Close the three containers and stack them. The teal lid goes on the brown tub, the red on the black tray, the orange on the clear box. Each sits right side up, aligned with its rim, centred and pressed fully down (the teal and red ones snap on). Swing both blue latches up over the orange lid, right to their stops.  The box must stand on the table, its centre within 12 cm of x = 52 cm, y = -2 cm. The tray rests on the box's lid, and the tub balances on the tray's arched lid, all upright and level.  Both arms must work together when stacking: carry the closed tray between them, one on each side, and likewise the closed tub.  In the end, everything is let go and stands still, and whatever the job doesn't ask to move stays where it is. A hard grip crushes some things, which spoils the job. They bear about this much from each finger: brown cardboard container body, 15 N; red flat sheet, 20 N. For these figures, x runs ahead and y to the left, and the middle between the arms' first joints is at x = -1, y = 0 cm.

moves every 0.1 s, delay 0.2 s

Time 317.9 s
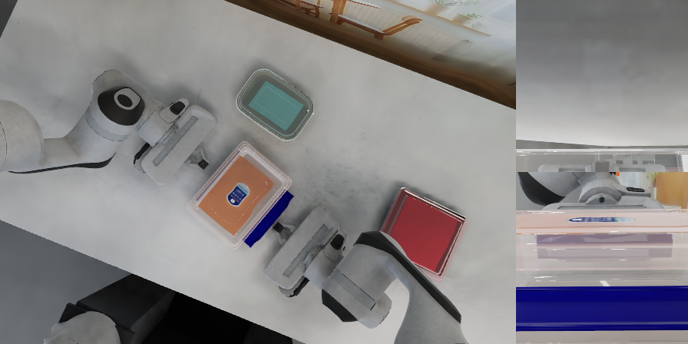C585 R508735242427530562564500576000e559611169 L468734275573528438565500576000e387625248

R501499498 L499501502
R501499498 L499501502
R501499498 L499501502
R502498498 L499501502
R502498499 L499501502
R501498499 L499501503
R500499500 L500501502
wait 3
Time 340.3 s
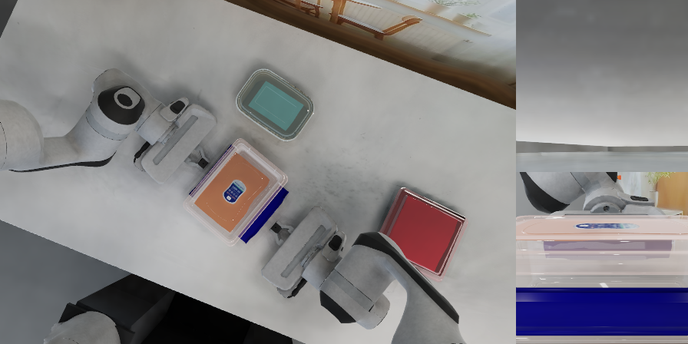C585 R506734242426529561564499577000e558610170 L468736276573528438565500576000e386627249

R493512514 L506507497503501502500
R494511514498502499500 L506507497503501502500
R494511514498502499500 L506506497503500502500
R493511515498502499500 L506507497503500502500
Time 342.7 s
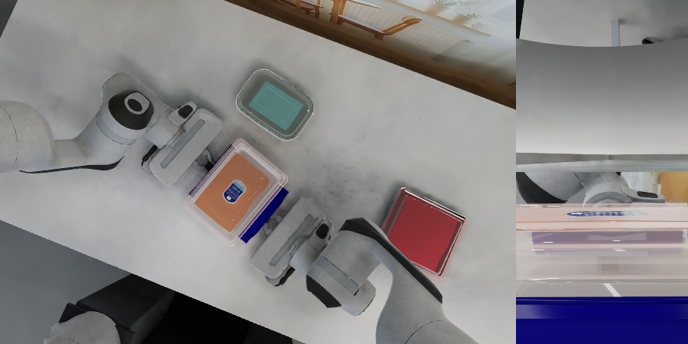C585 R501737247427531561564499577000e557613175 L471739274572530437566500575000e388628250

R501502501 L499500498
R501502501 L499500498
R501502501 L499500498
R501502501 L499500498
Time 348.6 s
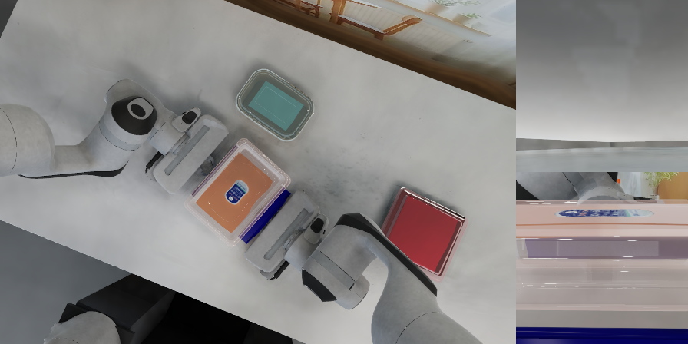C585 R497736251427526563565499576000e556615177 L475735270573526437566499575000e387627249

hold
hold
hold
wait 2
R501499499 L499500502
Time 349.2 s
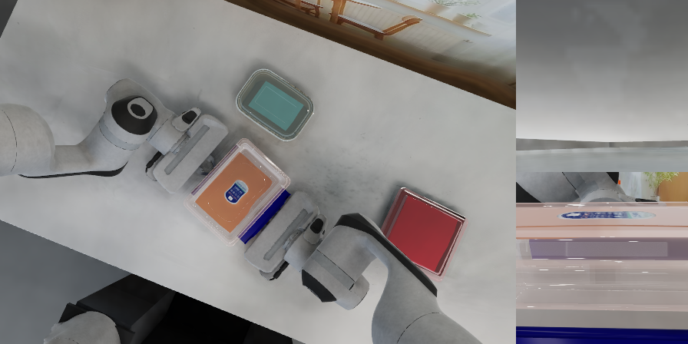C585 R497736251426526562565499576000e556615177 L475736270573526437566499575000e387627249

R503499498 L497500503
R505498496 L495499504
R507498495 L494499505
R509498494499500498500 L492498506501500501500
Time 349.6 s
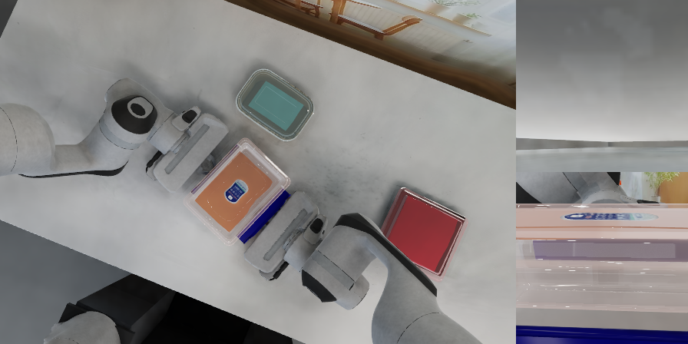C585 R497735251426525562564500577000e556615177 L475736271573526437565499576000e387627249

R511498493 L491499506
R512498493 L490499506
R512498493499501497500 L489498506
R511498494499501497500 L490499504
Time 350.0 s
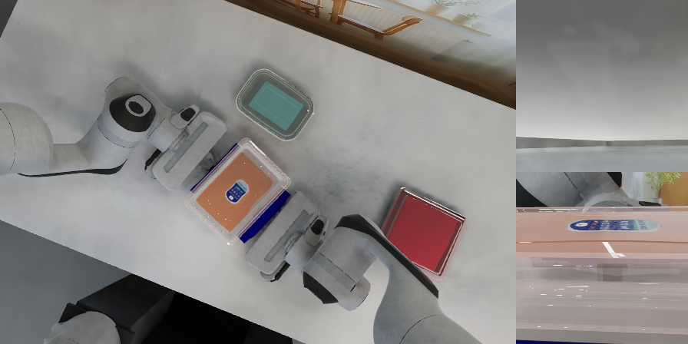C585 R498735250426525562564500577000e557615176 L474735272574525438565499576000e387627249

R510498494499500497500 L492499503
R508498495 L493500501501502503500
R508498496 L493500501501502503500
R508498496 L494500501501502503500
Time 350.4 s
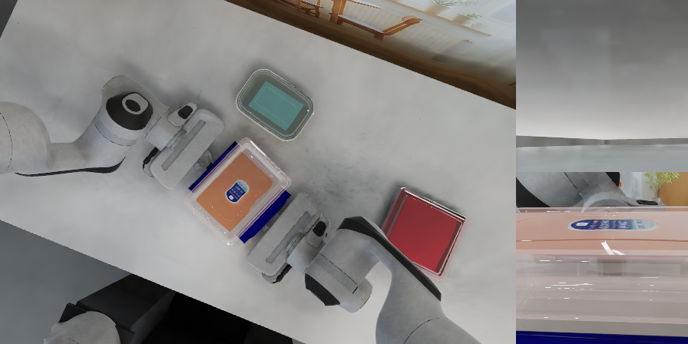C585 R498735249426525562564500577000e557615176 L473735273574525438564499577000e386627249

R508498496 L494500500501502502500
R508498496 L494500500502502502500
R508498496 L494501500502502502500
R508498497 L494501500502502502500
R507499497 L494501500502502502500
R506499497 L494501500502502502500
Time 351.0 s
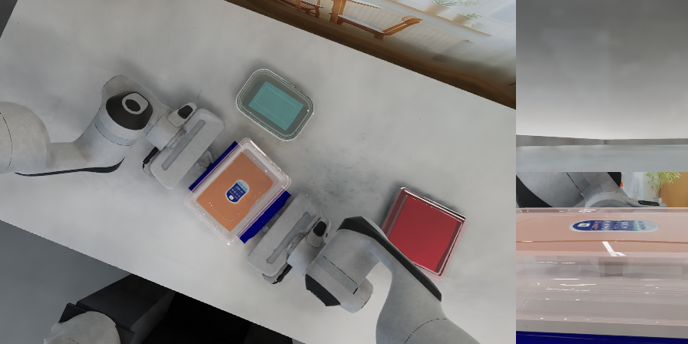C585 R499735249426526562564499577000e557614175 L473735273574525438564500577000e386627249

R504501498 L494501500502502502500
R503502498 L494501500502502502500
R503502498 L494500500
R503502498 L495500500
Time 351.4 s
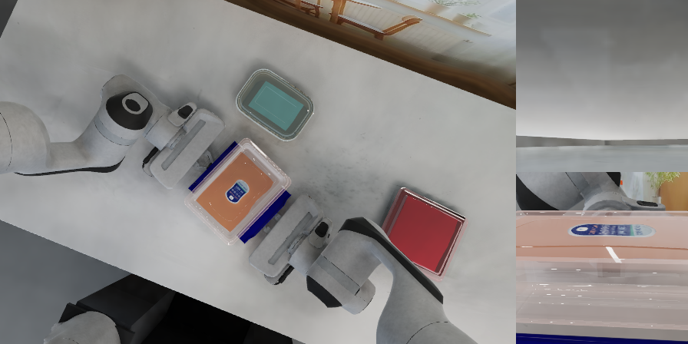C585 R500734249426526562564499577000e556613175 L473735273574526438565499576000e386627249

R503502498 L496499500
R504502499 L497499500
R504502499 L497499500
R503502499 L497499499
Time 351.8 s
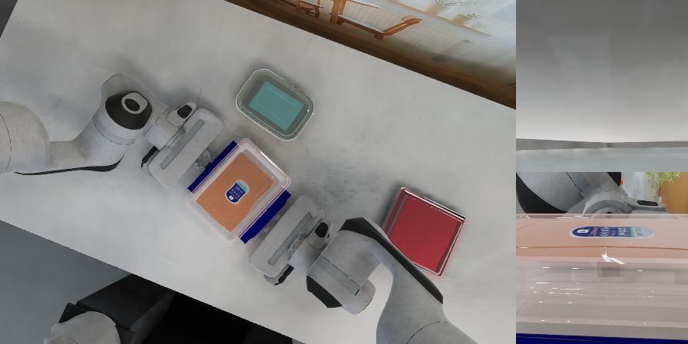C585 R500734248426526562564499577000e556613175 L472735273573526437565499576000e386627249

R502501499 L497499499
L497499499
L497499499
L497499499
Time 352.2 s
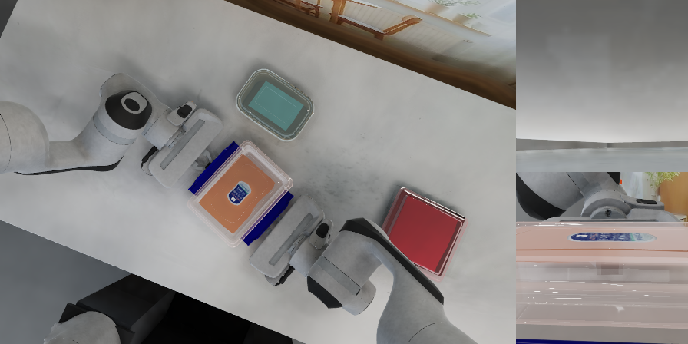C585 R500734248426527562564499577000e556613175 L472735274573526437565499576000e386627249

L497500499
L498500498
L498500498
L499500497
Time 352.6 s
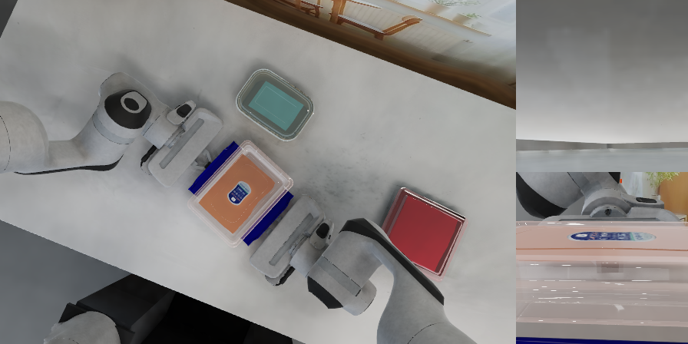C585 R500734248426527562564499577000e556612175 L472735274573527438565499576000e386627249

L499500497
L499500497
L499500497
L499500497
L499500497
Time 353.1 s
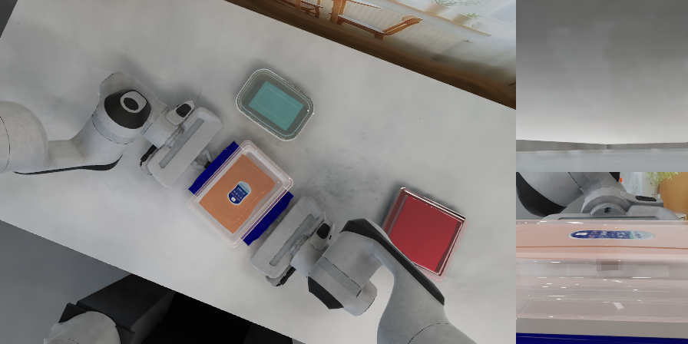C585 R500734248426527562564499577000e556612175 L472735274573527438565499576000e386627249

L500501497
L500501497
hold
hold
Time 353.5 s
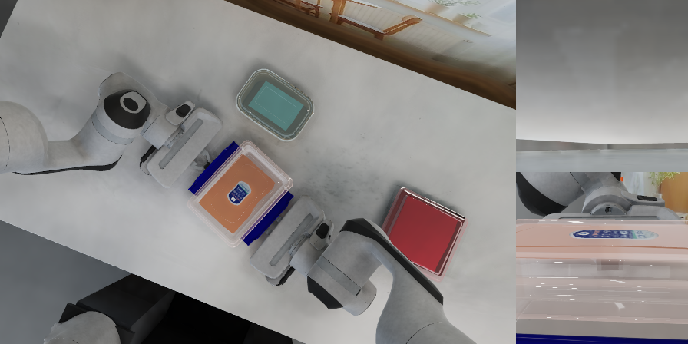C585 R500734248426528561564499577000e556612175 L472735274573527437565499576000e386627249

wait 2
R503500499500502500500 L504500500500501500500
R506500497500503500500 L507500500500503500500
R508498495499504500500 L509499501500504501500
R510497493499505500500 L509498503501504501500
R508491492499504499500 L506493506502503502500
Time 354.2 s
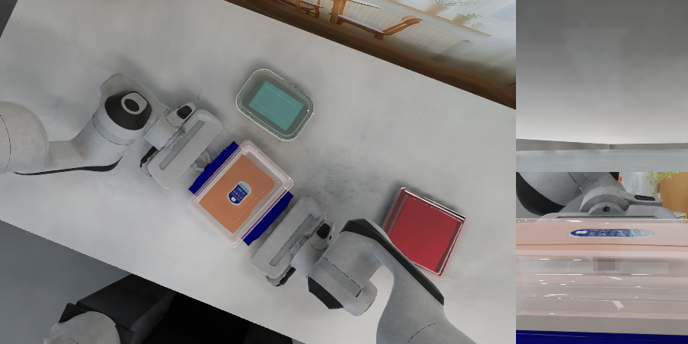C585 R501735248427528562565499576000e556612175 L472735272572527436567500575000e387626249

R507486492498503498500 L503489508502501502500
R505482494497502496500 L502484507503501504500
R502478496496502495500 L502481505504500505500
R499478498495501494500 L503481501505500505500
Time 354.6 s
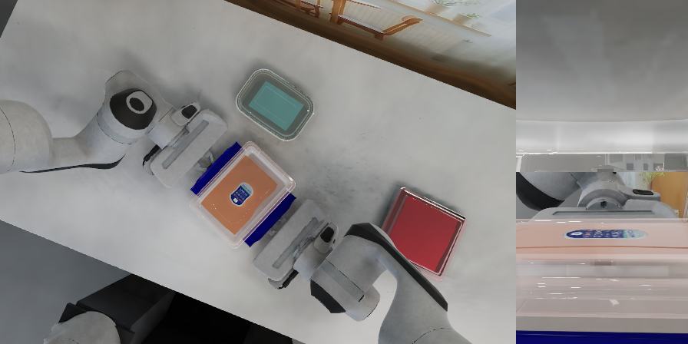C585 R503734247429529563566500575000e555609173 L473733273570530435568500573000e388625248

R497480498494501493500 L505482497505500505500
R495485499494501493500 L506486495505499505500
R494489500494501493500 L508490495505499505500
R492494501495500494500 L509494494504498504500
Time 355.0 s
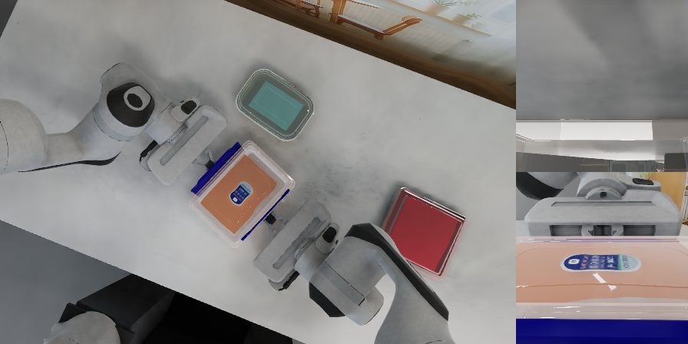C585 R503727247431534563567499574000e549602171 L473728274567536435569500572000e390618246

R491498502496500496500 L511497493503498502500
R493500501497500497500 L510499495502498501500
R494501501 L509500496
R496501499 L507500499
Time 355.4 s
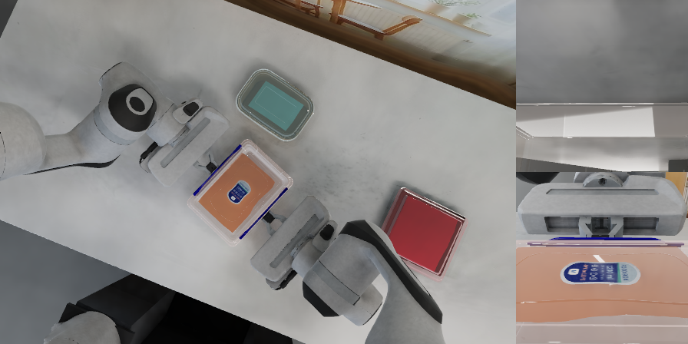C585 R503725248432539562567499574000e545599171 L474726272565540436570500572000e391615244

R499501496 L505500501
R502501494 L503500504
R504501491 L500500506
R504501492 L500500506
R504501493 L500500506
R504501494 L500500506
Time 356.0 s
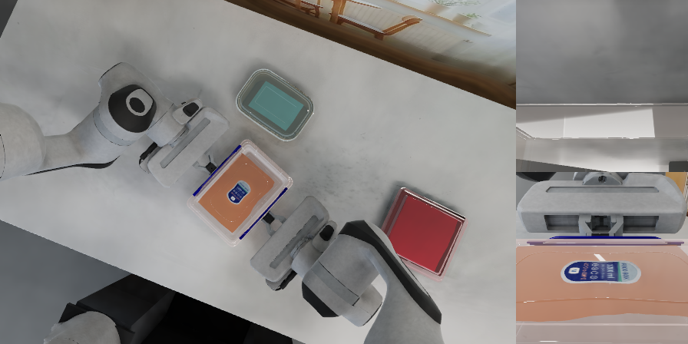C585 R503725247432539562567499574000e545598170 L474726272565541436570500572000e391614244

R503501495 L501500506
R501501497 L503500503
R498501499 L506501501
R496502501 L509501498
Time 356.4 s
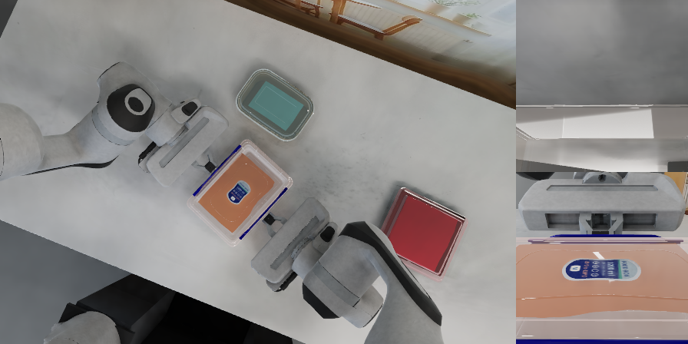C585 R503725247432540562567499574000e545598170 L473726273566541437569500572000e391614244

R494502503 L511501496
R492502504 L512501494
R491502506 L513502493
R493502506 L512503494
R494503506 L511503494
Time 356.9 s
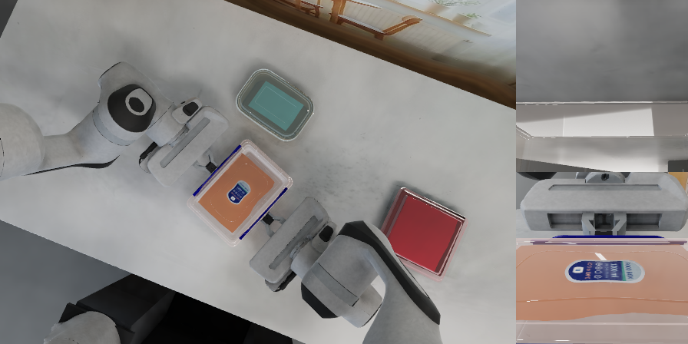C585 R502725247432540562567499574000e544598171 L474726273566541436570500572000e391614244

R494503506 L511503494
R495503506 L511503494
R495503506 L511503494
R495503505 L511503494
R495503505 L511503494
R494503505 L510502493
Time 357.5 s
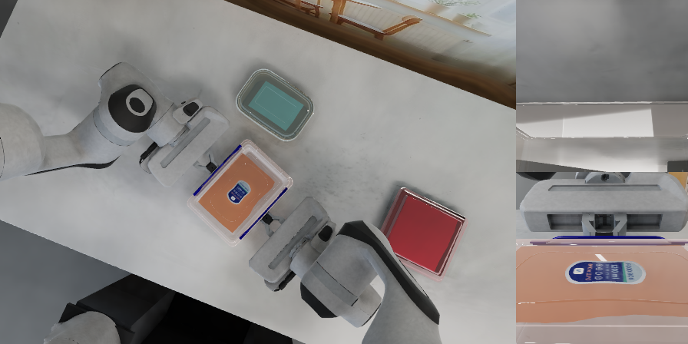C585 R502725247432540562567499574000e544598171 L474726273566541437569500572000e391614244

R494503505 L509502493
R493503505 L509502493
R493503505 L509502493
R493503505 L509502493
R493503505 L508502493
R493503505 L508502493
R493503505 L508502493
R493503505 L508502493
R493503505 L508502493
R493503505 L508502493
R492502506 L509502492
R491502507 L510502491
R490502508 L511502490
R489502508 L512502490
R489502508 L512502489
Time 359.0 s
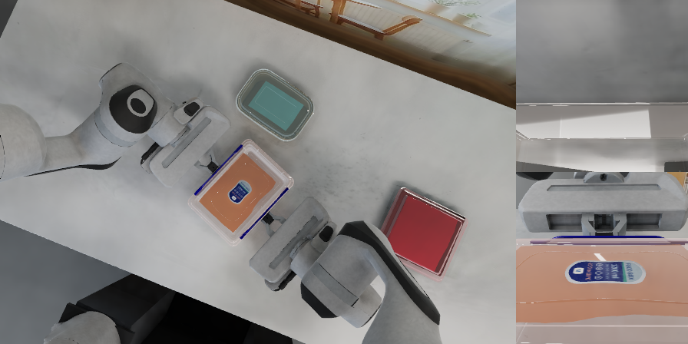C585 R502725247433540562568499573000e544598171 L475726273566541438569500573000e391614244

R489502508 L511502489
R489502508 L511502489
R489502508 L511502489
R489502508 L511502489
R489502508 L511502489
R489502508 L511502489
R489502508 L511502489
R489502508 L511502489
R489502508 L511502489
R489502508 L511502489
R489502508 L511502489
R489502508 L511502489
R489502508 L511502489
R489502508 L511502489
R492502506 L509502493
R495502503 L506501496
R498501501 L503501500
R502501498500500499500 L500501503
R505497495499500498500 L498496507500501500500
R508493492498500498500 L495492510
R510484490496500496500 L492483513502501503500
R512475487495500494500 L490474514504501504500
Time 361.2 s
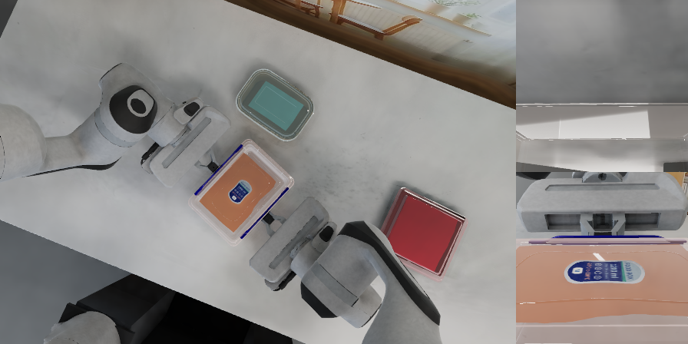C585 R503725247433540563568499573000e543597170 L475726273566542438568499573000e391613243

R515468486495499494514 L494466512504501504506
R517465485495498494506 L498460507503501504506
R528469483496497494505 L510464498502500503508
R538474482496496495500 L520470491501499503508
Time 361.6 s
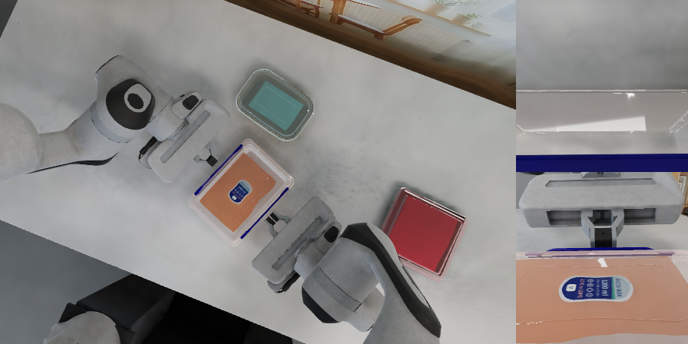C585 R506718247435544562569500573010e537591166 L475720277565546440568499573000e392610241

R537482482497496497507 L521479489501498502506
R542488482498496499507 L526486489501497502508
R544494481498496499507 L530491490501496502508
R540497483498496500505 L528494492501496502505
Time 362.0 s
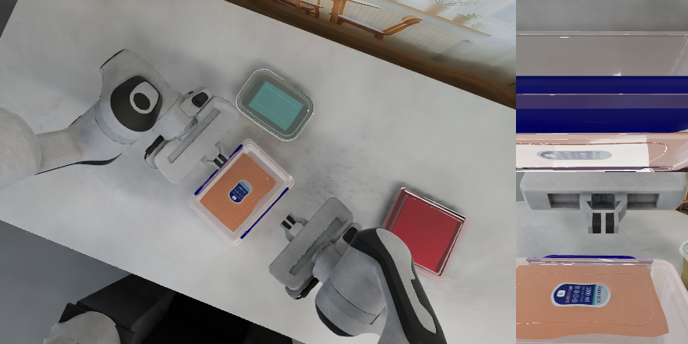C585 R515711245435549559566498575007e531585159 L482712274565548441568500573008e395605238

R543498486498496500507 L531495492502495502507
R545498489498495500507 L533496492502495502507
R541498491499496499505 L529496493502495502505
R544499491499496499507 L532496492502496502508
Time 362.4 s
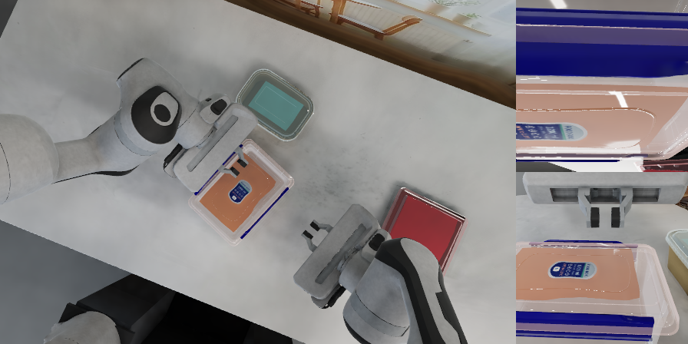C585 R527710241434551555564499577017e532584156 L493711270566549443565500576018e399604237

R545500491499495500507 L534496492502495502508
R546502491499495500505 L534497493502495502505
R549503491499495500508 L537498492502495501508
R551505491499495501508 L539498492501495501508
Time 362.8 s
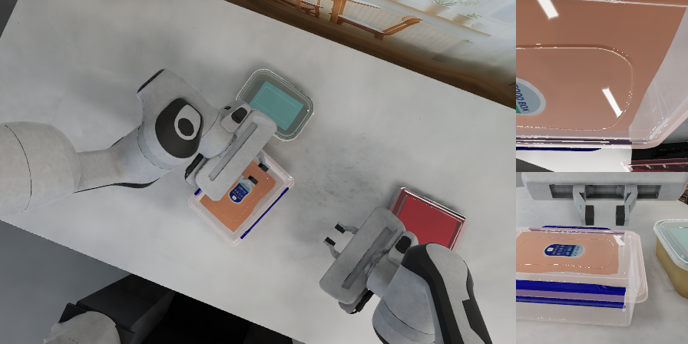C585 R539708238433553552561498579024e535585155 L503711267567552447562500578025e404603237

R552506491498495501505 L540499492501495501505
R553507491498495501508 L542500493501495501508
R554508492499495501508 L544501494501494501508
R554508492499494501505 L545501495500494500505
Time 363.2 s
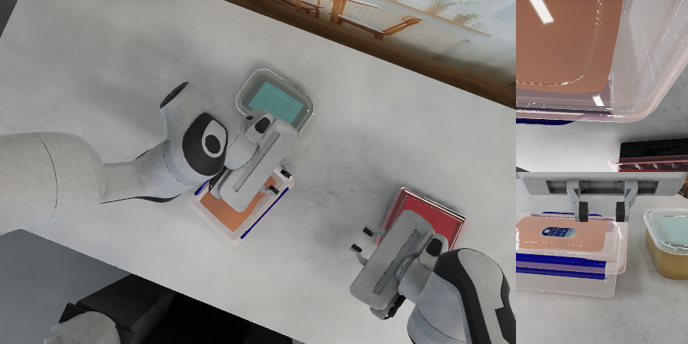C585 R553708236433555549558498582033e539587154 L515710262567555450559500580034e409603236

R554508492499494501507 L547500497500494499507
R555509491499494501507 L548500498500494499507
R555509491498494501506 L549500499500494499506
R555510491498495500508 L550501498499494499508
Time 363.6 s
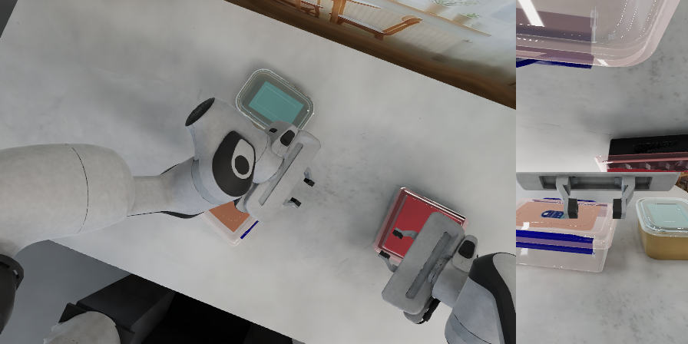C585 R568707234432557545554498584045e545590153 L526710257568558454556500583046e416605236

R555510491498495500508 L551501498499494499508
R551510492499495501505 L547501499499494499505
R551511491499494501506 L547502500500494499507
R553512490499494501506 L547503500500494499507
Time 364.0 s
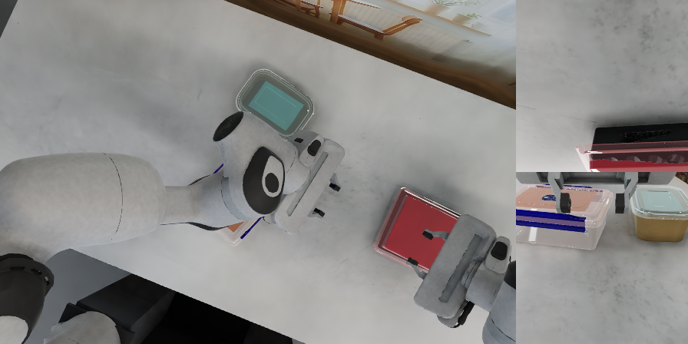C585 R582707232431559542551498586052e551594154 L539710253568560458553500585053e423607236

R547512491499495501505 L542504502500494499505
R549514490498495501507 L543507501499494499507
R549516490498495501507 L543509502499495499507
R546516491498495500505 L540510503500495500505
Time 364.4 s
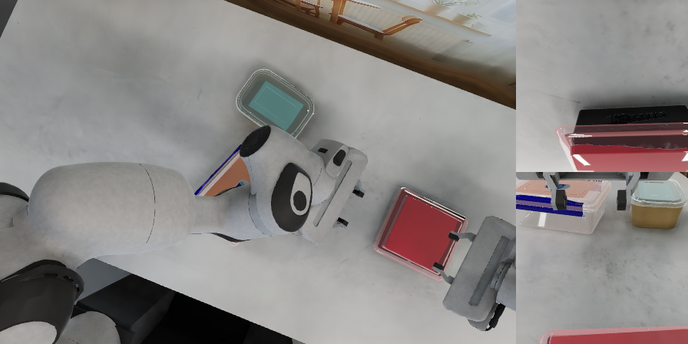C585 R594707230430560539547498588060e557599154 L551710249569561461549500587060e431610235

R542519491499496501505 L537512504500495500505
R536520492499496501505 L532513506500496500505
R531520492499496501500 L527513507500497499500
R527519492499497501500 L523513509
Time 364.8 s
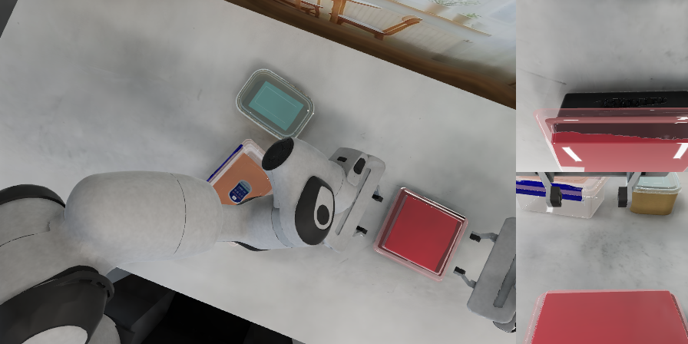C585 R605709229430562536545498590067e562605155 L560712246570562464546501589068e437614235

R523518492499497501500 L520512510501498499500
R519515492 L516510511
R516516492 L514510511
R514517491 L512511510
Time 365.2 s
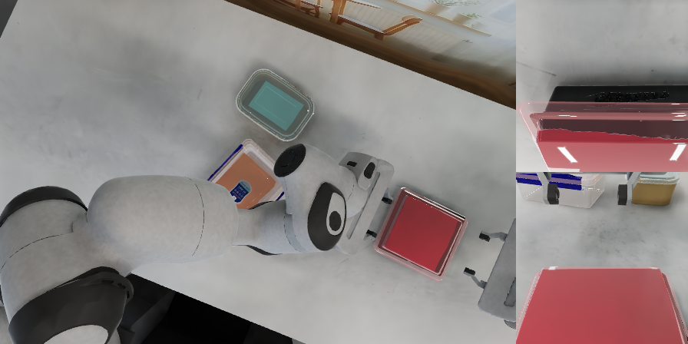C585 R610711229430562535543498590067e566609156 L564714245570562465544501590068e441617234

R513518491 L511513510
R512519491 L511514510501499499500
R511517491 L510512511
R510515491 L509510511
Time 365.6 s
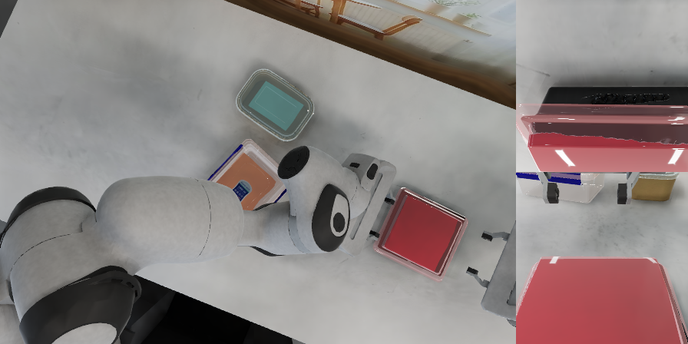C585 R612713229430562534543499590067e567611156 L566716245571562465544501590068e443619234

R508512491 L508507511
R508511491 L507505511
R507510491 L507505511
R507510491 L507505511
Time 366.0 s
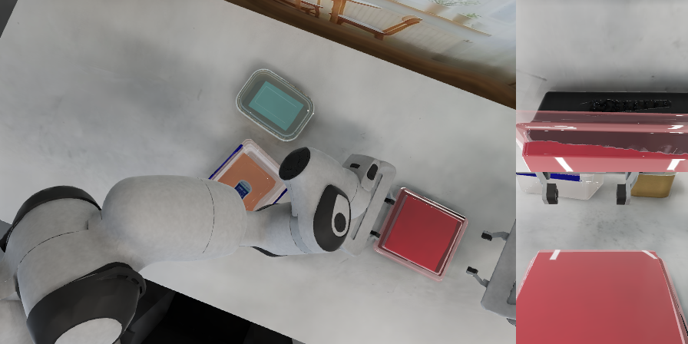C585 R612715229429562534543499590067e568613156 L566717245571562465543501590068e443620235

R507510491 L507505511
R507510491 L507505510
R507510491 L506505510
R506509492 L506505509
R505507495 L505504507
R502504498 L504503507
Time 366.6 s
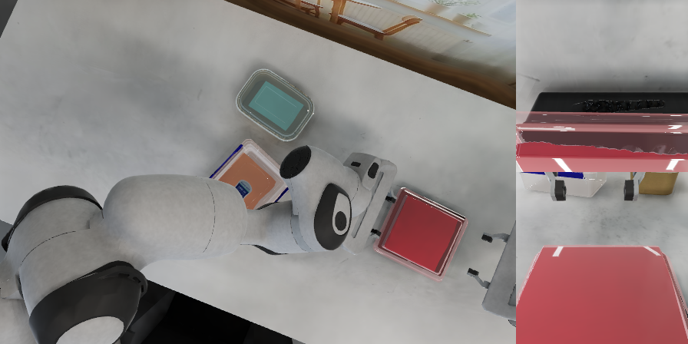C585 R613716227429562533542500591067e569614156 L567717246571561466543500590068e444621235

L504503506
R499499502 L504503506
R499498502 L504503506
R499498502 L504503506
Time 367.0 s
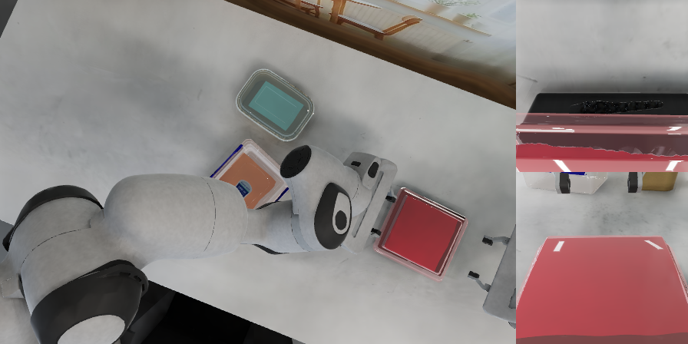C585 R614717226428561533542500591067e570615156 L567717246571561466543500590068e444621235

R499498502 L504503506
R499499502 L503503505
R498499501 L503502504
L502501502
hold
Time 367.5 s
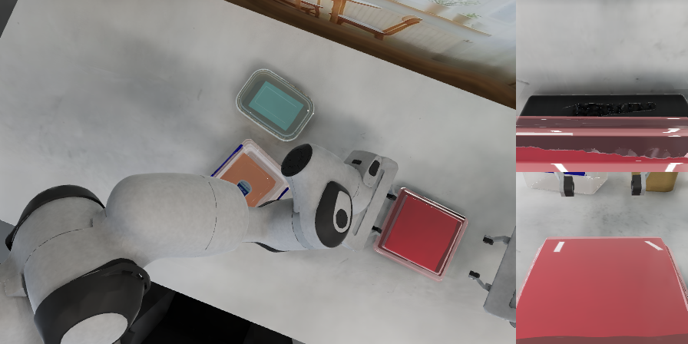C585 R614717226428562533542500591067e570615156 L568718248571561466543499590068e444622235

hold
hold
hold
hold
hold
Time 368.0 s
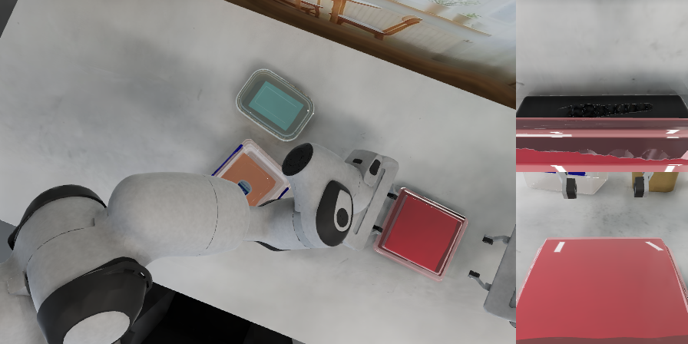C585 R614717227428562533542500591067e570615156 L568718248572561466543499590068e444623235

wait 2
R500507499 L499506500
R500513500 L499513500
R500526500 L499525500
R500537501 L500536500499500500500
R502546502 L501543500
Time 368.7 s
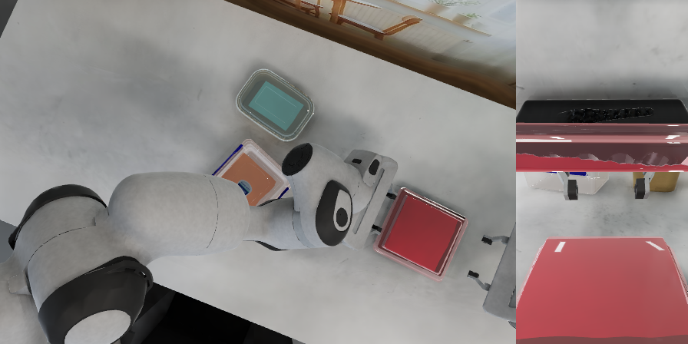C585 R613719226428561532541501591067e571617156 L568720248571562466543500590068e445625236

R504551503 L502547501
R500544507 L509540499
R495536511501500497500 L516532497
R491524514501499497500 L521520496
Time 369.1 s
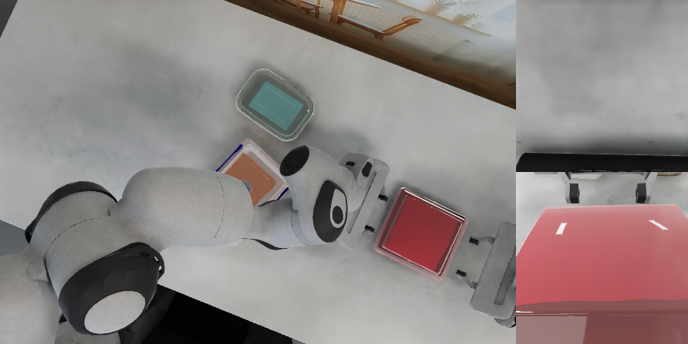C585 R612731225427560533542502591067e573622157 L567733247570562465543503590068e447632238

R489514515501499496500 L523511495503499498500
R490508513501499496500 L520504497503499498500
R491505510501500496500 L516501498
R492504507500500497500 L513500500
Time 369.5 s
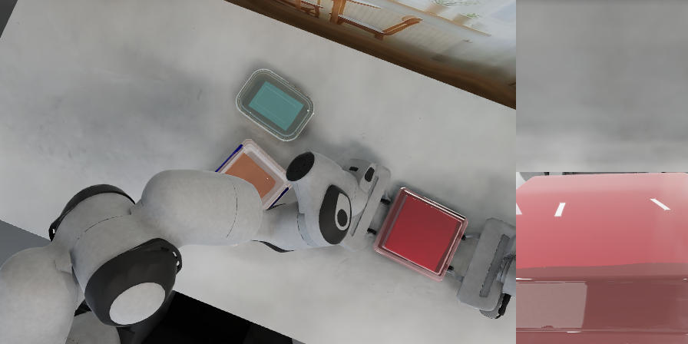C585 R609737228427560532541501591067e574626158 L572738245570562465543502590068e450638237

R491504505 L511501500
R492503503 L508500500
R492503503 L507500499
R490499504 L508497498
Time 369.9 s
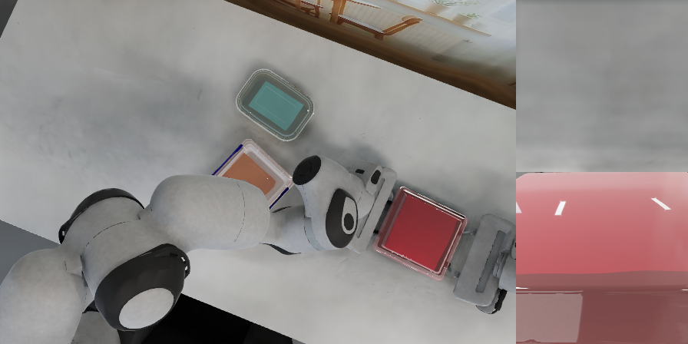C585 R608737230427561532541501591067e574626159 L574739244571562466543501590068e452639236

R489496504 L509494498
R488486504 L509484497
R488476504 L509474497
R486463504 L507460497
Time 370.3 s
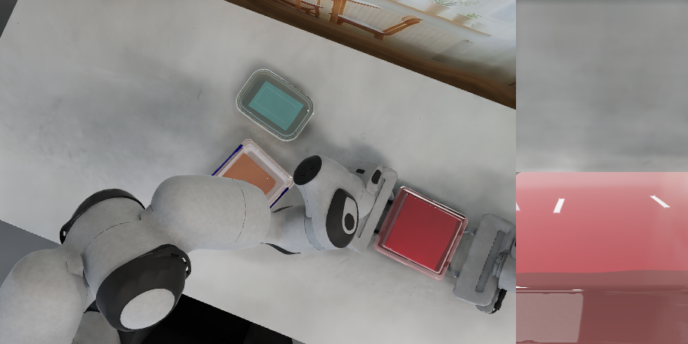C585 R608737230428562532541500591067e573624159 L574739245571562466543501590068e453639236

R483453504 L505447497
R476448503500501501500 L498439497500501500500
R468446501500502503500 L490436496
R456451501499502504500 L478439498499503500500
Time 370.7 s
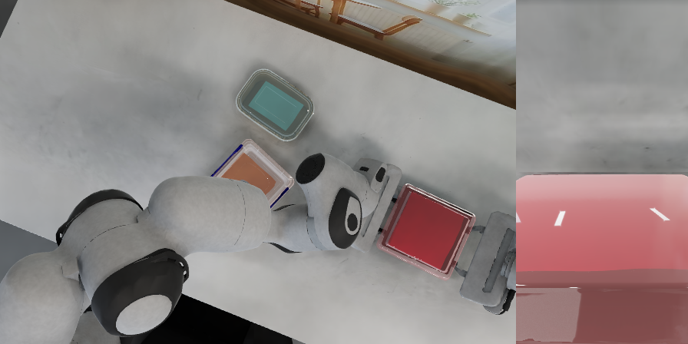C585 R609727232431564533542498591068e570618158 L576731246571562467542499591068e451634235

R446456502499503505500 L469444498498504500500
R437466503499503505500 L461454500498505500500
R432474504499504504500 L456462500498505500500
R429484503499504503500 L453471501499505500500
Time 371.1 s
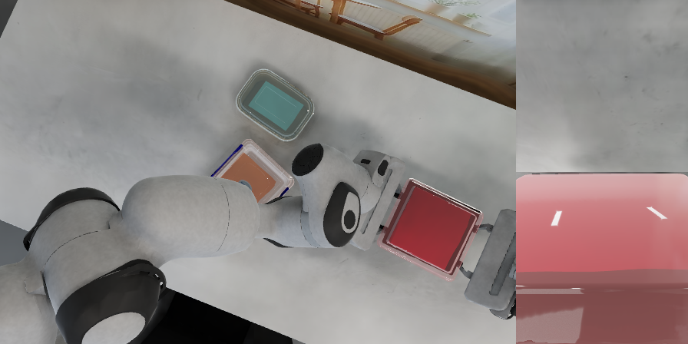C585 R603714233431563535544498590068e564608156 L569718249570562466544499590068e445623235

R428490503498505503500 L452477500499506499500
R443495500498503502500 L466482496500505499500
R444497500498503502500 L467484496500505498500
R443498502499504501500 L467485497500505498500
